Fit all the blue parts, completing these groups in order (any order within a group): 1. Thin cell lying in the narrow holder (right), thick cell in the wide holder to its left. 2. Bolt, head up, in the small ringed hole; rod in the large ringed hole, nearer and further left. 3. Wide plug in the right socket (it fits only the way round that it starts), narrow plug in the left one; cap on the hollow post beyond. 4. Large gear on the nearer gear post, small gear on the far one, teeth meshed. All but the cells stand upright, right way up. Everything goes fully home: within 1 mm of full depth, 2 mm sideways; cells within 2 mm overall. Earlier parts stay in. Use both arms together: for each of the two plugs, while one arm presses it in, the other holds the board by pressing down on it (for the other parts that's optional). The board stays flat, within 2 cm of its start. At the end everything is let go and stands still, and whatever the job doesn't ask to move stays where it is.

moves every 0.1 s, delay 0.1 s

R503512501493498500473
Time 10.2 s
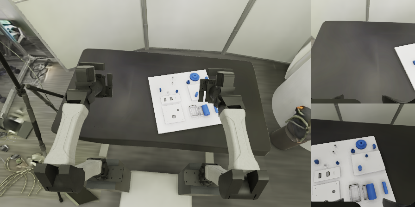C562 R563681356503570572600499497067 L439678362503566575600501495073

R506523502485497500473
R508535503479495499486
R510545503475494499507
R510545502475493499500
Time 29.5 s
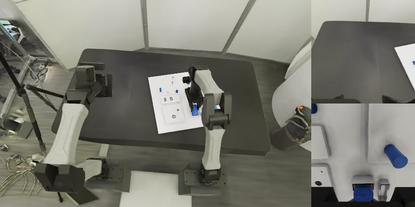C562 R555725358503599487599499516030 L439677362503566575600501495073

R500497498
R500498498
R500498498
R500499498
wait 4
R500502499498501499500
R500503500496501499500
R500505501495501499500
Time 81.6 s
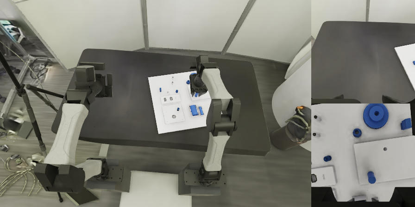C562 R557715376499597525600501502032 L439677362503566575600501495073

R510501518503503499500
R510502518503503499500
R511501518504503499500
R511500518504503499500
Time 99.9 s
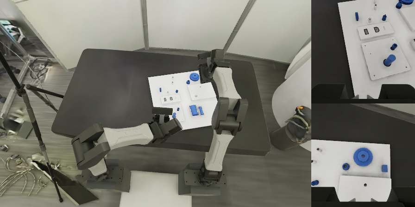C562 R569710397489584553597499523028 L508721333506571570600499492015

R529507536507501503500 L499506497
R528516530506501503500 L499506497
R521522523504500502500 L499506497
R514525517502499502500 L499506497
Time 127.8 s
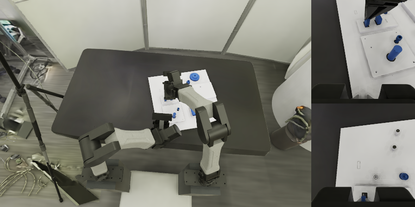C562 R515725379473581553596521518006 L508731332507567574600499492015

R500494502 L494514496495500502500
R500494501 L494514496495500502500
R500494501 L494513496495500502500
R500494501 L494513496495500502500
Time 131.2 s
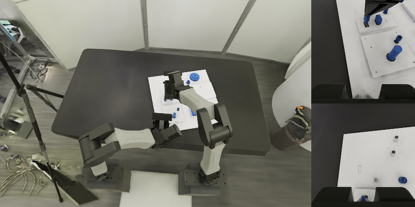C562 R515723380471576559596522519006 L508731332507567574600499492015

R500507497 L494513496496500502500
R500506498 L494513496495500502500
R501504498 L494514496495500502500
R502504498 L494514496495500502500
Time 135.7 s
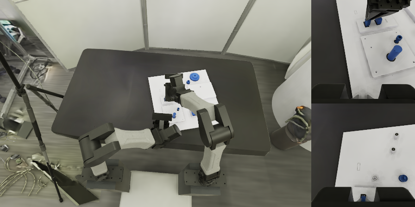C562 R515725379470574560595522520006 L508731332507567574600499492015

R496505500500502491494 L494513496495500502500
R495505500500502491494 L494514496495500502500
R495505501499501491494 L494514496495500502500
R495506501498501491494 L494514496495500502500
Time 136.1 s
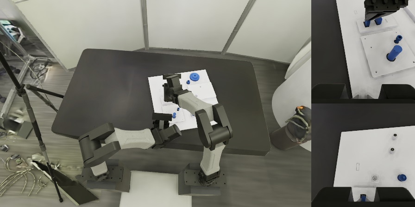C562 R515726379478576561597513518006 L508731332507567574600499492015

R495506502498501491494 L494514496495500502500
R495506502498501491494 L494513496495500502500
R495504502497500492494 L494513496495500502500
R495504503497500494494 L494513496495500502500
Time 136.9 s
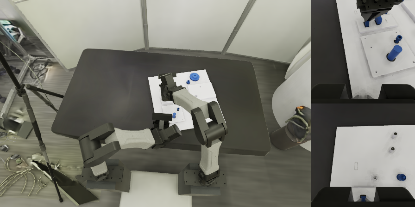C562 R515727379487581557599503517006 L508731332507567574600499492015

R494503504497500496494 L494514496495500502500
R494502504497500496494 L494513496495500502500
R494502504498500497494 L494514496495500502500
R494502504 L494513496495500502500
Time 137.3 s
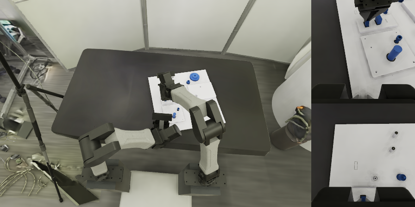C562 R514727379490583554599501517006 L508731332507567574600499492015

R494502504 L494513496495500502500
R494502504 L494514496495500502500
R494502504 L494513496495500502500
R494502504 L494513496495500502500
R494502504 L494513496495500502500
R494502504 L494513496495500502500
R494502504 L494513496495500502500
R494502504 L494513496495500502500
R494502504 L494514496495500502500
R494502504 L494513496495500502500
R494502504 L494513496495500502500
R496498504 L494513496495500502500
R499493505500500500494 L494513496495500502500
R498492505500500500520 L494513496495500502500
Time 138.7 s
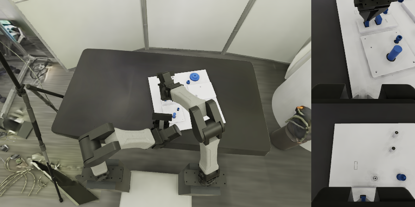C562 R515727379490584554599501517007 L508731332507567574600499492015

R498491505500500500520 L494514496495500502500
R497490506501500500517 L494514496495500502500
R488483514506499504500 L494514496495500502500
R487477514507499505500 L494513496495500502500
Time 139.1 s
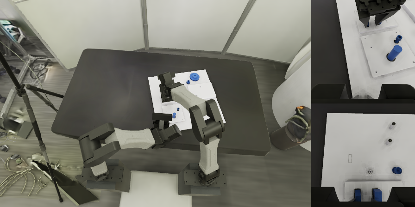C562 R517729376494587549599497517027 L508731332507567574600499492015

R487471515508499505500 L494513496495500502500
R487460515509500505500 L494514496495500502500
R487449515509500506500 L494513496495500502500
R491440518510500506500 L494513496495500502500
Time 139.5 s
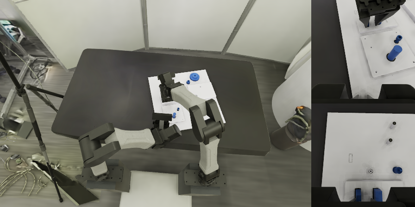C562 R518728375494588547598497517027 L508731332507567574600499492015

R494433524512500506500 L494514496495500502500
R487435529515499509500 L494513496495500502500
R487439534517498511500 L494514496495500502500
R492445532516497511500 L494513496496500502500
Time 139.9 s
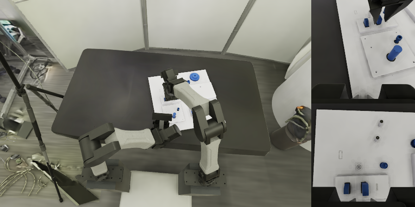C562 R524723376500589545599493515027 L508731332507567574600499492015

R503453535515495511500 L494513496495500502500
R508456538516494512500 L494514496495500502500
R501457537516493513500 L494514496495500502500
R492467531514492512500 L494514496495500502500
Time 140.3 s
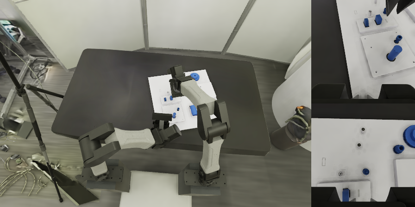C562 R536723382501588548599492513027 L508731332507567574600499492015

R483475526513492512500 L494513496495500502500
R480481523512492511500 L494513496495500502500
R481486517509494510500 L494513496495500502500
R480488516508495510500 L494513496495500502500
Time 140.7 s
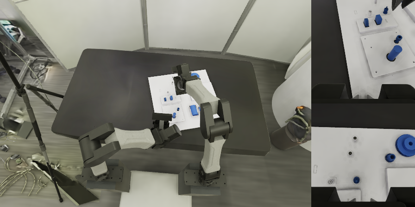C562 R538723385498585552598493516027 L508731332507567574600499492015

R479488517508495510500 L494513496495500502500
R477489516507495510500 L494513496495500502500
R477491515507495510500 L494513496495500502500
R477492515507496510500 L494513496495500502500
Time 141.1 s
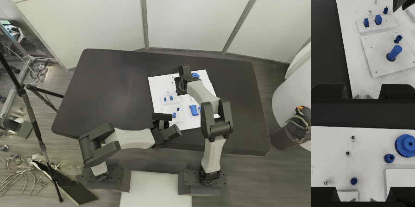C562 R539725386496584553598493517027 L508731332507567574600499492015

R477493514506496509500 L494513496495500502500
R477491515506496509500 L494514496495500502500
R477488515507496509500 L494514496495500502500
R477485515507496510500 L494513496495500502500
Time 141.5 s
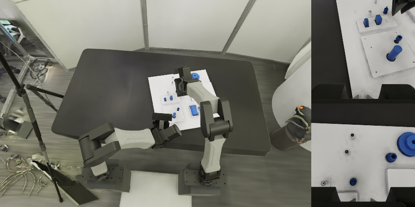C562 R539728386496585553598493517027 L508731332507567574600499492015

R476483515507496510500 L494514496495500502500
R476482516507496510500 L494513496495500502500
R476482516507496509500 L494513496495500502500
R476481516507496509500 L494513496495500502500
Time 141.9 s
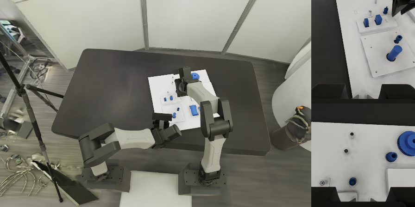C562 R539728386494584554598495518027 L508731332507567574600499492015

R478483514506497508500 L494513496495500502500
R481484512505498507500 L494514496495500502500
R486485511505499505500 L494513496495500502500
R490488508504499503500 L494513496495500502500
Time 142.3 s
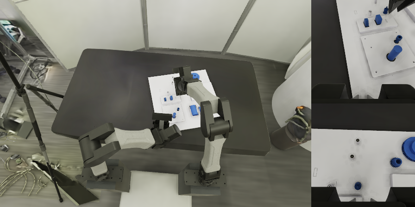C562 R535725389489582556598500520027 L508731332507567574600499492015

R494493503 L494513496495500502500
R497496501 L494514496495500502500
R499496501 L494513496495500502500
R501496502 L494513496495500502500
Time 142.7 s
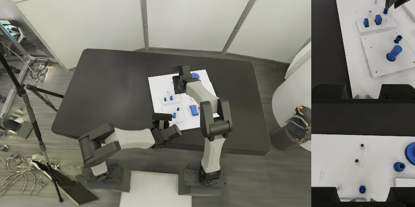C562 R534725389487581557598501520027 L508731332507567574600499492015

R501496501 L494513496495500502500
R501497501 L494513496496500502500
R501498500 L494514496495500502500
R501498500 L494514496495500502500
R501498500 L494514496495500502500
R501498500 L494514496495500502500
R501498500 L494513496495500502500
R501498500 L494513496495500502500
R501498500 L494513496495500502500
L494513496495500502500
L494513496495500502500
L494513496495500502500
R499502504 L494513496495500502500
R498506507 L494513496495500502500
R497508510 L494513496495500502500
R497512510 L494513496495500502500
R497516506 L494513496495500502500
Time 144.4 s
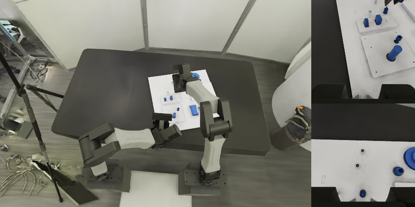C562 R533722393487579560598501520027 L508731332507567574600499492015

R498524503496500499500 L494514496495500502500
R499528501495500499500 L494513496495500502500
R499529502495500499500 L494513496495500502500
R499529502495500499500 L494513496495500502500
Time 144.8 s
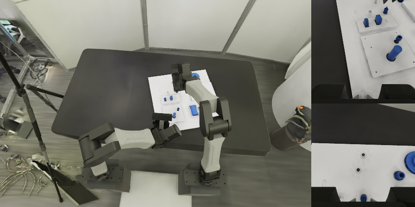C562 R533723394486579560598501521027 L508731332507567574600499492015

R499525502496500499500 L494513496495500502500
R499522500496500499500 L494513496495500502500
R500520499496500499500 L494513496495500502500
R500520499496500499500 L494513496495500502500
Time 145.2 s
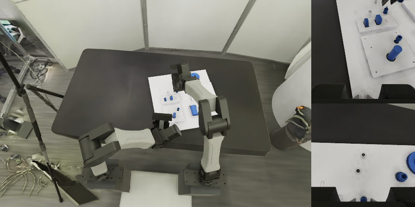C562 R532725394486579560598501521027 L508731332507567574600499492015

R500520499496500499500 L494513496495500502500
R500517498496500499500 L494513496495500502500
R500511498 L494514496495500502500
R500503500 L494513496495500502500
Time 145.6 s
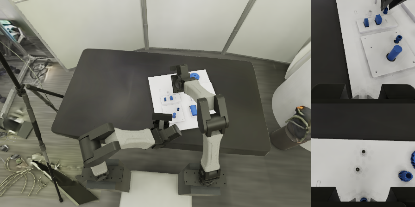C562 R532730394487581557598501521027 L508731332507567574600499492015

L494514496495500502500
L494513496495500502500
L494513496495500502500
L494513496495500502500
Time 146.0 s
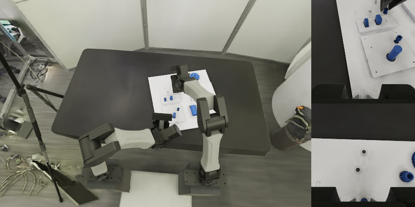C562 R532729394487581558598501521027 L508731332507567574600499492015

L494513496495500502500
L494513496495500502500
R502502499 L494513496495500502500
R504504499499501500500 L494513496495500502500
R504504499 L494513496495500502500
R503504499 L494513496495500502500
R503503499 L494513496495500502500
R504501499 L494513496495500502500
R503501499 L494514496495500502500
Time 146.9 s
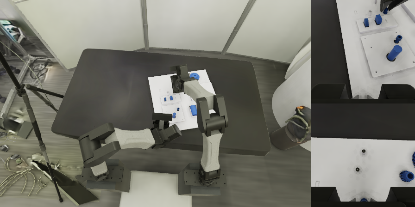C562 R532730394487581557598501521027 L508731332507567574600499492015

R503501499 L494513496495500502500
R503501499 L494513496495500502500
R502501499 L494513496495500502500
R501501499 L494513496495500502500
L494514496495500502500
L494513496495500502500
L494513496495500502500
L494513496495500502500
L494513496495500502500
L494513496495500502500
L494513496495500502500
L494513496495500502500
L494513496495500502500
R500501499500500500473 L494514496495500502500
R501501499500500500473 L494513496495500502500
R501502499500500500489 L494514496495500502500
R501501499500500500491 L494513496495500502500
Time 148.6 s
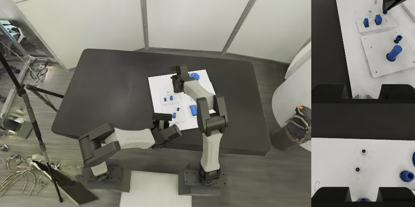C562 R532730394487581557598501521009 L508731332507567574600499492015

R501501499500500500491 L494514496495500502500
R501501499500500500491 L494514496495500502500
R501495499 L494513496495500502500
R501488499 L494513496495500502500
R501476499 L494514496495500502500
R501465499 L494513496495500502500
R496456503 L494513496495500502500
R492448509505500501491 L494513496495500502500
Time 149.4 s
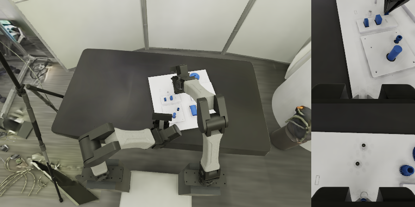C562 R533729391488585552598501520009 L508731332507567574600499492015

R483449512504498501491 L494513496495500502500
R475455511503497500491 L494513496495500502500
R470465512500496500491 L494514496495500502500
R467479508496494499491 L494513496495500502500
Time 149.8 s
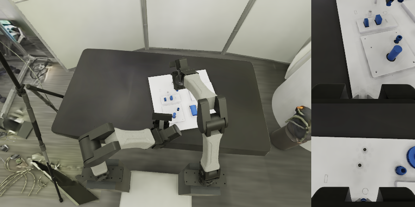C562 R530718392489586549598501522009 L508731332507567574600499492015

R469494506492494498491 L494514496495500502500
R472501504491494498491 L494513496495500502500
R475504505493494498491 L494513496495500502500
R478503506496494499491 L494513496495500502500
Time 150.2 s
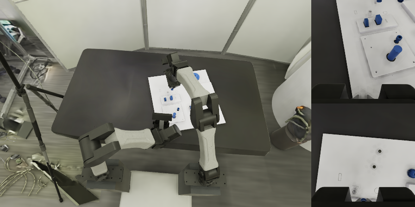C562 R523720391490592537596500527009 L508731332507567574600499492015

R482502505497495500491 L494513496495500502500
R486502504499496500491 L494513496495500502500
R488502504501496501491 L494514496495500502500
R489502503502497501491 L494513496495500502500
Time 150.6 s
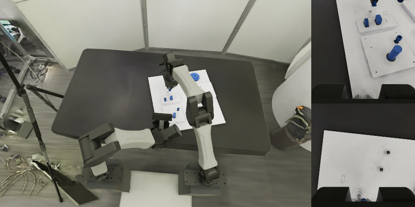C562 R521722392490594533596500528009 L508731332507567574600499492015

R489503503502497501491 L494513496495500502500
R490507500500497500491 L494513496495500502500
R491508497499497500491 L494513496495500502500
R491507497499497500491 L494513496495500502500
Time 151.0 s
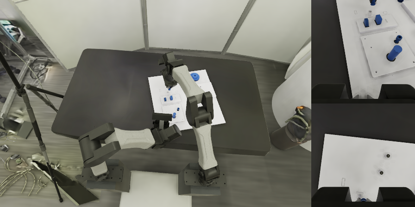C562 R520722394490593535596500528009 L508731332507567574600499492015

R492507496499497500491 L494513496495500502500
R492506496499497500491 L494513496495500502500
R492505496499497499491 L494513496495500502500
R491503497499497500491 L494513496495500502500
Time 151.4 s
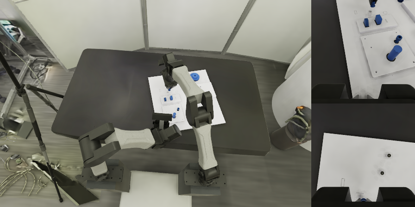C562 R520723393489593535596500528009 L508731332507567574600499492015

R492502498499497500491 L494513496495500502500
R496502499 L494513496495500502500
L494513496495500502500
R500498501 L494513496495500502500
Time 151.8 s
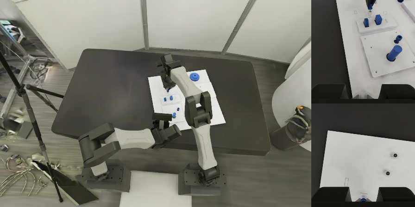C562 R518725392489594534595500530009 L508731332507567574600499492015

R500496501 L494513496495500502500
R499496501 L494513496495500502500
R499496502 L494513496495500502500
R499496503 L494514496495500502500
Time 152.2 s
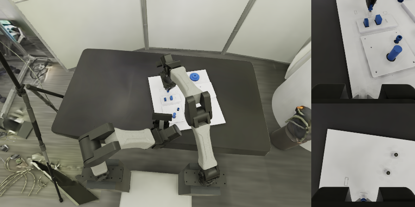C562 R518724392489594533595500531009 L508731332507567574600499492015

R499497503 L494513496495500502500
L494513496495500502500
L494514496495500502500
L494513496495500502500
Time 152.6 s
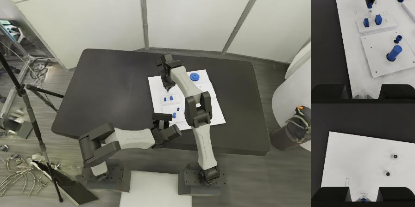C562 R518724393489593534595500531009 L508731332507567574600499492015

L494513496495500502500
L494513496495500502500
L494513496495500502500
L494514496495500502500
R500501500 L494513496495500502500
R500504500 L494514496495500502500
R500505500 L494513496495500502500
R500507499 L494513496495500502500
R501508498 L494514496495500502500
R501508497 L494514496495500502500
R502510494 L494513496495500502500
